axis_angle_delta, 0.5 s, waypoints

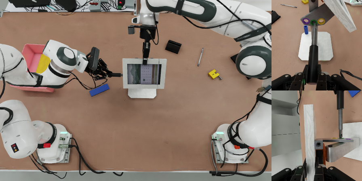R 335 -15 314, -70 8 -71, 71 -2 -70, 18. L 332 185 180, -4 -71 -71, -100 3 2, 23. Camera -96 30 1036, 36 0 -93, 0 -100 0

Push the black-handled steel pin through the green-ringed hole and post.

right position: 0.1 0.1 -0.5; rotation: 0.95 0.11 0.30 1.5; gripper: 0.0
left position: 0.2 -4.9 0.1; rotation: -0.69 0.37 0.63 0.4; gripper: 0.0
